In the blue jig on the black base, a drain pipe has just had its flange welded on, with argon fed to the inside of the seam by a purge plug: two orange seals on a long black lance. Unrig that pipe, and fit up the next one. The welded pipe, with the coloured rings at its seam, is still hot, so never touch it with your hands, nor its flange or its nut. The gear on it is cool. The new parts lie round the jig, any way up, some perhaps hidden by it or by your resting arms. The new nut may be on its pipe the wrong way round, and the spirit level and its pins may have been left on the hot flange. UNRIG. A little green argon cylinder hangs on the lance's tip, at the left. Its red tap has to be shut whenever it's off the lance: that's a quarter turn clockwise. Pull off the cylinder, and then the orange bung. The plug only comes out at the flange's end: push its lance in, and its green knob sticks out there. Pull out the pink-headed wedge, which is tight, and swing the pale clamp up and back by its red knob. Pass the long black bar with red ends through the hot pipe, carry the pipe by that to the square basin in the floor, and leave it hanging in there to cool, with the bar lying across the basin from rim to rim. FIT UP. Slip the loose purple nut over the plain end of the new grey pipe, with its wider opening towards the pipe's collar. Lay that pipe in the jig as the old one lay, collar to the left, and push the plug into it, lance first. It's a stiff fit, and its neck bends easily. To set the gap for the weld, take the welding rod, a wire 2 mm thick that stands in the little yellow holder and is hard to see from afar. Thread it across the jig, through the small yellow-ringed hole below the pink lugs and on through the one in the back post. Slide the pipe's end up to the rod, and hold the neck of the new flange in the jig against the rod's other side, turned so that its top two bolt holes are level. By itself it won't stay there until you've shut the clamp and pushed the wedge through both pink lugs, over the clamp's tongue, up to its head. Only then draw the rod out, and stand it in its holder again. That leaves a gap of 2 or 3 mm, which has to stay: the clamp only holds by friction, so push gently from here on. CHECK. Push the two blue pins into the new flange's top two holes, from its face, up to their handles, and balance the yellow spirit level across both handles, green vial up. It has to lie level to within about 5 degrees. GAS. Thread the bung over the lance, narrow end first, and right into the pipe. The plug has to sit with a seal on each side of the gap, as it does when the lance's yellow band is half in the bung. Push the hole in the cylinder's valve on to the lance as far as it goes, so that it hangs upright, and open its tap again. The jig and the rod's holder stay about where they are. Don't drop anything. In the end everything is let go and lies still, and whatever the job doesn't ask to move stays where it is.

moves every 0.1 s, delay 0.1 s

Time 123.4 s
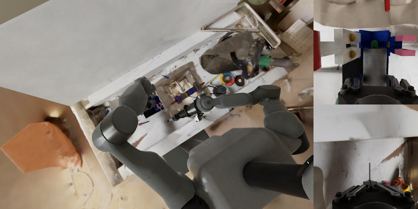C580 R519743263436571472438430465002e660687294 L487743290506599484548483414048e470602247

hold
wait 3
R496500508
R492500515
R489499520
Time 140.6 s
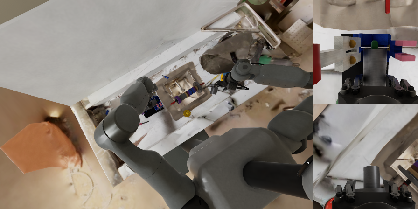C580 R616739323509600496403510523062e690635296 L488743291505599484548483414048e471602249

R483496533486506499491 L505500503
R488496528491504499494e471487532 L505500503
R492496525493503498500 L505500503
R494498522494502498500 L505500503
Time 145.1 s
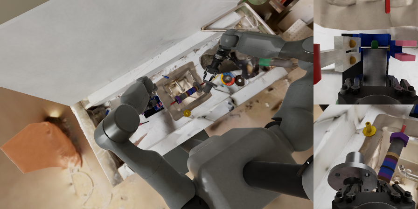C580 R587736333481584449416514553034e661625321 L488743291505599484548483414048e471602249

R436498488496515510490e488502506 L505500503
R438498488496514509490 L505500503
R436498488496515510490 L505500503
R436498487496515510490 L505500503
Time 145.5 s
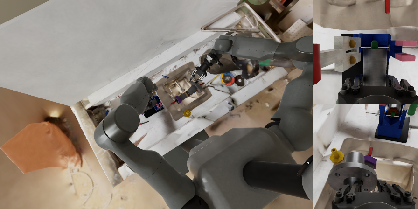C580 R564735331460578452428506569034e658626323 L488743291505599484548483414048e471602249

R438499486496514510490 L505500503
R439498485496513510490 L505500503
R446500483496510508490 L505500503
R451502482497507506490 L505500503
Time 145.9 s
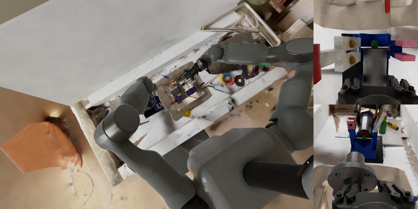C580 R536735327438567460447500585034e653631325 L488743291505599484548483414048e471602249

R459505481499504503490 L505500503
R464505479 L505500503
R469504480 L505500503
R471503482 L505500503
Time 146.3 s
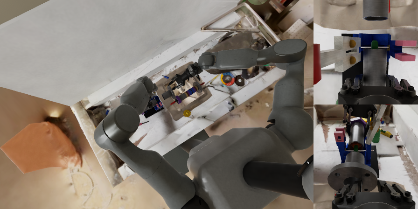C580 R521738321433565463452500588034e646635327 L488743291505599484548483414048e471602249

R483501490 L505500503
R493499496 L505500503
R498498502 L505500503
R498498502 L505500503
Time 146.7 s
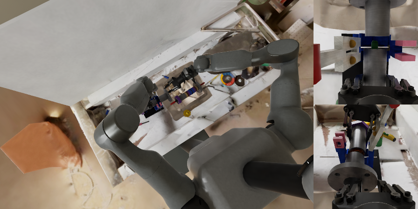C580 R516739317434565463451500587034e641637329 L488743291505599484548483414048e471602249

R497497502 L505500503
R497497501 L505500503
R498497501 L505500503
R498497501 L505500503
R498497501 L505500503
R498497501 L505500503
R498497501 L505500503
R498498501 L505500503
L505500503
L505500503
L505500503
R497501498500500501490 L505500503
R494503497501500502490 L505500503
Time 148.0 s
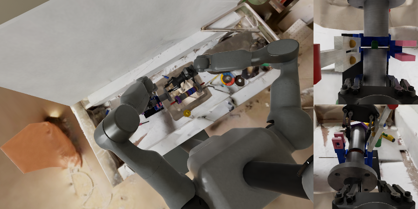C580 R516738317433564463451499587034e641637329 L488743291505599484548483414048e471602249

R493505495 L505500503
R495505495501500502490 L505500503
R496503496 L505500503
R498502496 L505500503
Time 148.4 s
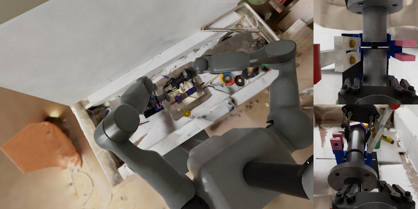C580 R513739316431563464452497587034e640638329 L488743291505599484548483414048e471602249

R496501496 L505500503
R496501496 L505500503
R496501496 L505500503
R496501497 L505500503
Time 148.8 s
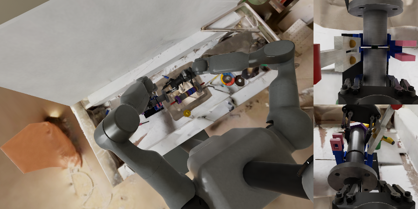C580 R512740315431563464452497587034e639639329 L488743291505599484548483414048e471602249

R496501497 L505500503
R497501498 L505500503
L505500503
L505500503
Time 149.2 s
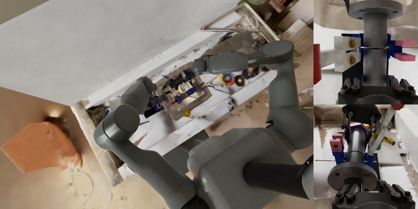C580 R511740315431563464451497587034e638639329 L488743291505599484548483414048e471602249

L505500503
L505500503
L505500503
L505500503
L505500503
L505500503
L505500503
L505500503
L505500503
L505500503
L505500502
L504500502
L503500502
L502500501
L502500501
L501500500
L501500500500501499515
L501500501500501499515
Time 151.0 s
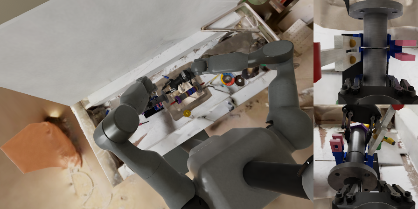C580 R511740315431563464451497587034e638639329 L488743291505599484548483414048e471602248

L501500500500500499512
L502500499
L502500498
L502500498
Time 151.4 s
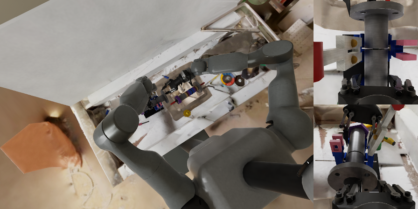C580 R511740314431563464451497587034e638639329 L488743292506599485547484413062e470602248

L502500498
L501488500
L501475502
L497461506501507502500
L496453507502513503500
L497454505504520503495
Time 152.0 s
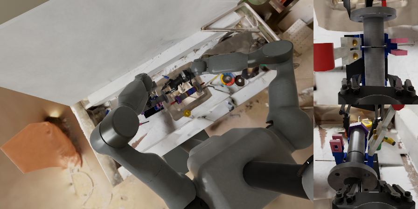C580 R511740314431563464451497587034e638639329 L487734293504599485544484412062e471596246

L495458502504524504495e502469480
L496460498503525505493e499473477
L498460501504525504495
L498460501505525504494
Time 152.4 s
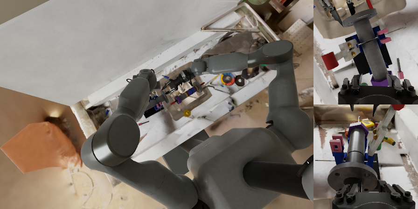C580 R511740314431563464451497587034e638639329 L484717295494599490514491401057e473583239

L496460500504525504500
L499466503504526505495e497482474
L500471506504525505500e495488477
L509482510504525504500
